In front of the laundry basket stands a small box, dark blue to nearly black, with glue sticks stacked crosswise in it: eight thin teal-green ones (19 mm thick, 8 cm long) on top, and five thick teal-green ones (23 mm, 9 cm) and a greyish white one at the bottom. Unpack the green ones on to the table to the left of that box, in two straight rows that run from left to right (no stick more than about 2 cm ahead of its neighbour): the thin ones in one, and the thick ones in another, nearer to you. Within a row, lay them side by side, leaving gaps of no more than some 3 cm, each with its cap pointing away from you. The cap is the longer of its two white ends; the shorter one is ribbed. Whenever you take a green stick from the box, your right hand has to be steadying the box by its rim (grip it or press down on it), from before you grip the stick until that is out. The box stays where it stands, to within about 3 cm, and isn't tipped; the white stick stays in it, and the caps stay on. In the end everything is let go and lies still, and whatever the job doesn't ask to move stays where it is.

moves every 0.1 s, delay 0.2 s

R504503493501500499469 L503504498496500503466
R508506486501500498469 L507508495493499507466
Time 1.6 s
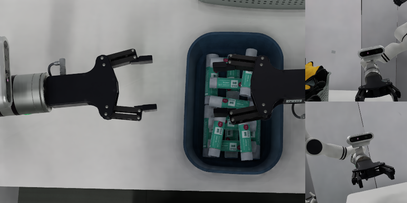C577 R503677288400505498499518598063e583640248 L482672289599508510510501401063e424645239

R512511482502499496480 L509511493490498510477
R513511481504499494500 L509512493487498512495
R513511481506498492500 L508512494486497513500e503506481
R514512481506498491500 L508511494487497513500e499504481
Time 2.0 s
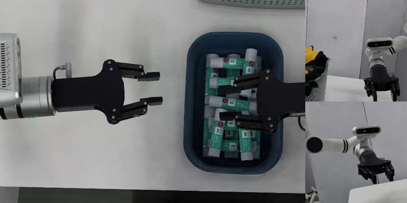C577 R506680282400510497498514599032e587641241 L485676287597523510513487402030e427648234

R514511481507497490500 L507511494488496513500
R514511480507497490500 L507511495487495514500
R514512481507497490500 L508511494487494514500
R514513481507496490500 L508511494488494514500e495500491
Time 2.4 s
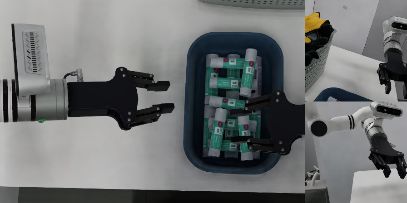C577 R511684274403523494495504600032e594640231 L488680285589544509524471407030e428650229

R513513482507496490500 L508511494489494513500e491499493
R513514482506495490500 L505511495490493514500
R512516483506495490500 L506511495489492514500
R511517484506495491500 L508510494490493514500e498498507
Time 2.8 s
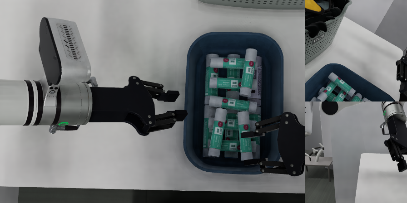C577 R516689265408539491487494599032e600638224 L491685282576565508543460419030e429650228

R510519486506494491500 L508510494490492514500e494497510
R509519490506494491500 L506509495492492514500
R505511495504497495500 L504505498496496508500
R503510497503497496500 L505505497495495508500
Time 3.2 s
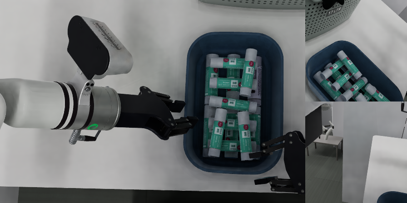C577 R519696260414550488479488597032e602637222 L494689280561579506559459431030e430649231

R503513497503496495500 L505509495492491512500e498495518
R502509498503497496500 L507504496496496508500e490493516
R500505500502498498500 L502504499498497507500
R501505500 L502506498496494508500
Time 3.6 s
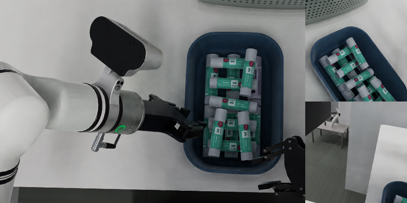C577 R520700259418555486475486596032e602636222 L496691278552586505569462439030e432648236

R500506500501499498500 L505505497497496508500
R499504499 L504503498498497506500e495492517
R498503500 L504503497498497504500e489491516
R499503500 L501504499499498504500
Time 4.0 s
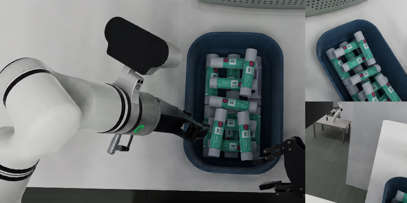C577 R520702259419557486474486595032e602636223 L497693277542591504578466447030e433647241

R499503500 L502504498498497504500
R499503500 L503504498498497504500e498493513
R499502500 L502502498e494493511
hold
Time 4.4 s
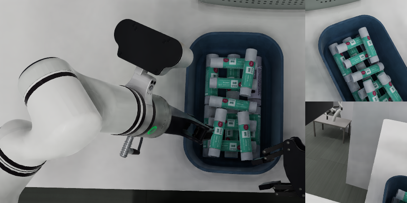C577 R520703259419557486474486595032e602637223 L498695276537593503582469452030e431645245

hold
hold
hold
hold
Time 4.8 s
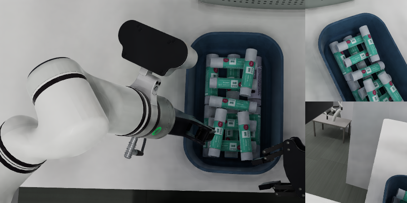C577 R520703259419557486473486595032e601637223 L498695276536593504582470451030e431643247

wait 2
R499509501 L504503500499499501500
R498518502500499500500 L508507500499498503500
R497517502 L510508500498496506500
R497513502 L510508500497493508500e513488523
R498509501499500501489 L508509500496492511500e516484528
R499506501499500501489 L506509502497492512500
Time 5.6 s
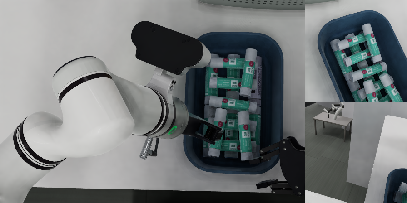C577 R520710260419557485472486595032e599639225 L501698276529596502588475460030e437642251

R499501501500500500484 L507509501497491512500
R499499501500500500489 L506509499497492511500
R500499500500500500493 L504506499499495508500e514485516
R501500499500500500494 L502504500499496506500e507484517
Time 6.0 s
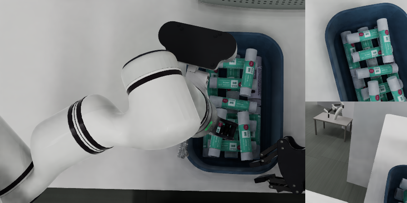C577 R519711260419557485472486595013e597640227 L504703276511599501596490474030e446636259

L500504502499496506500
L501505501499495506500
L502504499500497504500
L501503500e501488511
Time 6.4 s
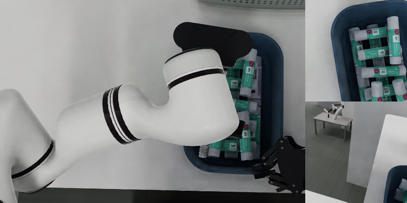C577 R519711260419557485472486595006e597640227 L504704276503600500598497480030e451632263

L500505500499498502500e500485513
L498504502
R500500500500500500494
R500500500500500500494 Le501496503
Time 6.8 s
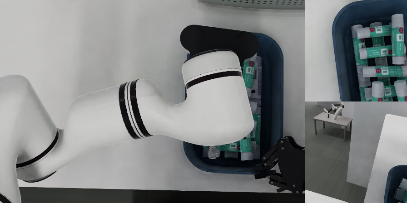C577 R520711260419557485472486595004e597640226 L504706276500600499598500482030e452629266

Le501496503
hold
hold
hold
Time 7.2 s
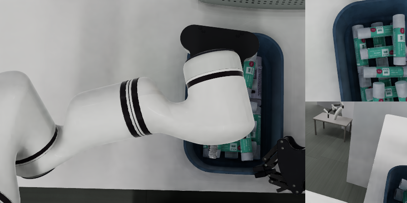C577 R519711260419557485472486595003e597640226 L504706276500600499598500483030e452628266

hold
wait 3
L501510500501500501500
L501521499
L501515498
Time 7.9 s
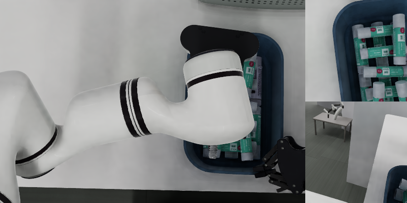C577 R519711260419557485472486595003e597640226 L504708277500600500598500483030e452628266

L500509499e498493506
L500509500e498490508
L499506502500501500471
L500502501500501500471
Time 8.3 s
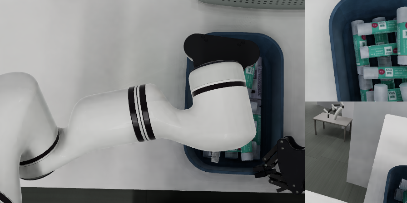C577 R519711260419557485472486595003e597640226 L504713276499600500598501482030e453628266

L500500500500500500483
L500500500500500500483
L500500500500500500483
L500495500
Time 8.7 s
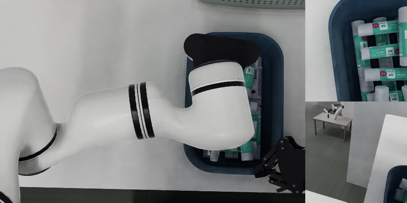C577 R519711260419557485472486595003e597640226 L504714276499600500598500482018e452627267

L500490500
L501481500
L500475500e498482512
L500484501e498485510
L499495502
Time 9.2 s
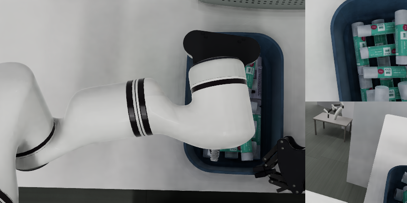C577 R519711260419557485472486595003e597640226 L505707276500600499598500482018e452625269

hold
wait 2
L490495502
L480490505
L469494508
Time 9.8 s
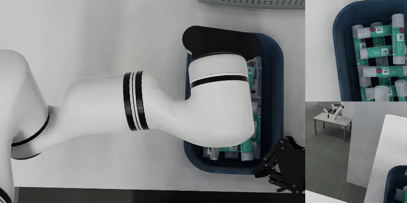C577 R519711260419557485472486595003e597640226 L502704277500600500598500481018e448622271

L466500508500498500490
L464505507
L465507507499498500490
L466508507500497500490
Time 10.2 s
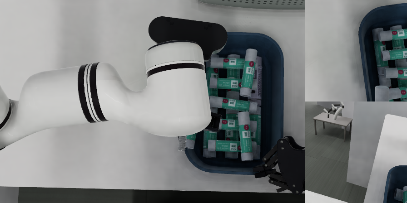C577 R519711260419557485472486595003e597640226 L490704279500600500599500483018e439622271

L465508507500497500490
L465507507500498500490
L465507507500497501490
L466507506
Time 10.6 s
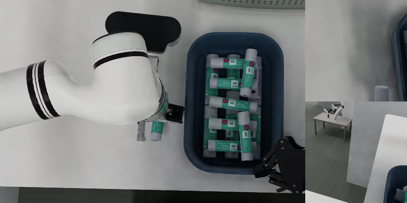C577 R519711260419557485472486595003e597640226 L477707283500600500599500486018e426622268

L466507506500498500490
L465507506500497500490
L466507507500497500490e478503483
L467507507500497500490e480503483
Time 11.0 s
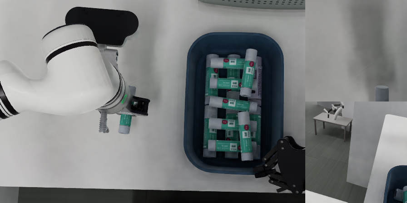C577 R520711260419557485472486595003e597640226 L461710286499600500599501488018e415622263

L465508506499496500490
L465508507500497500490
L465507508500497500490
L466507507500497500490
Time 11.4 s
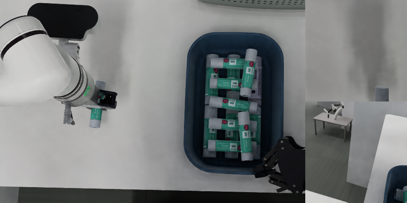C577 R520711260419557485472486595003e597640226 L449713289499600500600501491018e408621258

L466507507500497500490
L466507506500497500490
L466506507500496500490
L466507507500497500490e493502489
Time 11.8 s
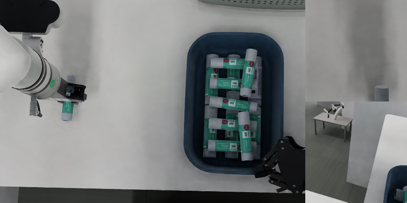C577 R520711260419557485472486595003e597640226 L434716293499600500600501495018e401620253

L468507507e495504490
L480505503
L485505502500498500490
L484506504
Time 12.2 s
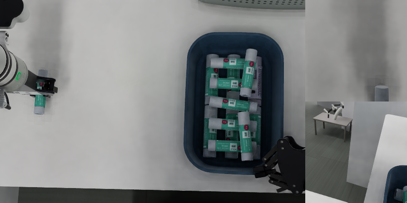C577 R520711260419557485472486595003e597640226 L423718295499600500600501497018e399620251

L481506503500498500490
L489504502
L492505502
L493505502
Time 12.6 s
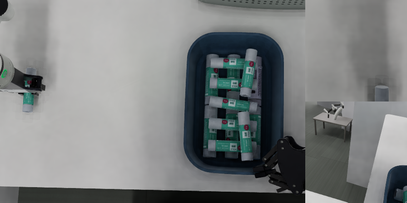C577 R520711260419557485472486595003e597640226 L418720296499600500600501498018e399620250

L494505501
L496504501
L497503501
L498504501
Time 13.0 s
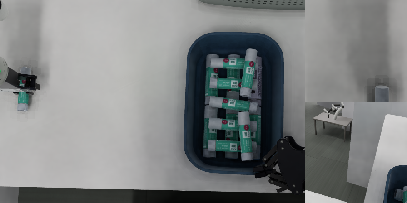C577 R520711260419557485472486595003e597640226 L415722297499600500600501498018e399620250

L500505501
L500506500
L500504500
L500503500500500500514
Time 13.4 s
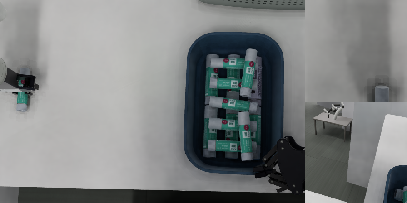C577 R520711260419557485472486595003e597640226 L415724297500600500600500499018e399621250

L500502500500500500512
L499501499500500500509
hold
hold
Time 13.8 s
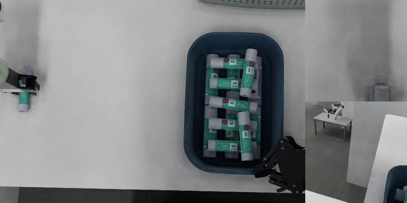C577 R520711260419557485472486595003e597640226 L415724297500600500600500499029e399621250

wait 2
L501485500
L501469500
L517461498
L532461494
L537470495499501500500
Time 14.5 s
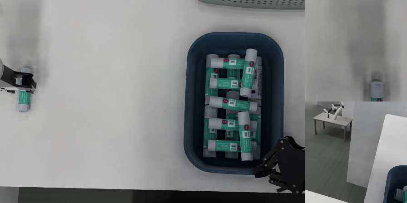C577 R520711260419557485472486595003e597640226 L417714296499600500600501500029e397618250

L529478496
L530483495498500500500
L533485494
L535489495499500499500e515508512
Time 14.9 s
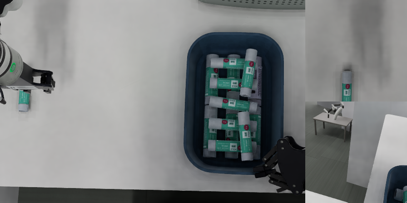C577 R520711260419557485472486595003e597640226 L431704294499600498600501500029e399615254

L535492494498500499500e517511512
L535494494
L536495495499500499500
L536498494499500500500
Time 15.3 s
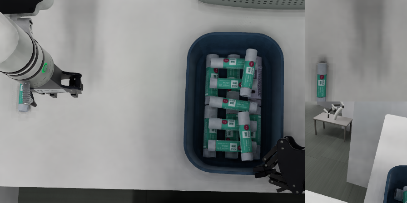C577 R520711260419557485472486595003e597640226 L445700291500600496600500501029e405617259

L536500493498500500500
L537501493
L535502494498499500500
L535502494
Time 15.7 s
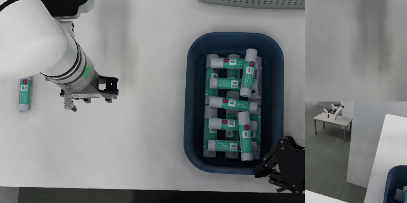C577 R520711260419557485472486595003e597640226 L459700289501600494600499502029e414620264

L536501494499500500500
L536501493498500500500e531510506
L535501493e532509505
L536501493498499499500
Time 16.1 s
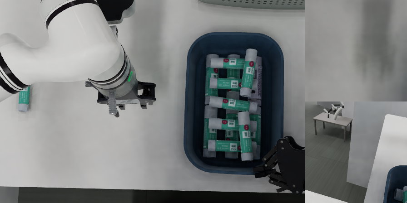C577 R520711260419557485472486595003e597640226 L474701286501600492600499503029e426622268

L536501493
L536501494499499500500
L537501493
L537501494499500499500
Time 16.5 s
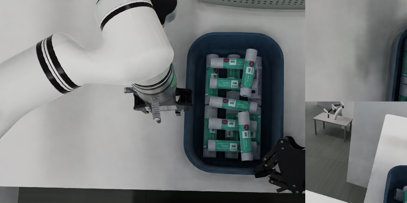C577 R520711260419557485472486595003e597640226 L488701283501599490600499505029e438623270

L537501494498499499500
L535502494
L531502493
L523501495
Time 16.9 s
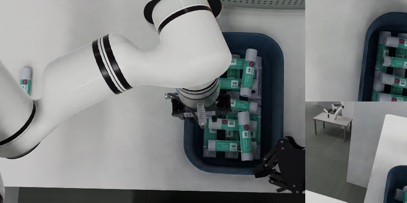C577 R520711260419557485472486595003e597640226 L502702281502599488600499506029e450622271

L518502497499500500500e515489504
L516503497e513488504
L513502498
L511502497
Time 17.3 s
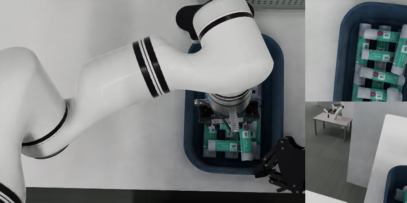C577 R520711260419557485472486595003e597640226 L511703279502599487600499506029e459620271

L506501498
L505501498
L504503498e503492503
L506504498e503491504
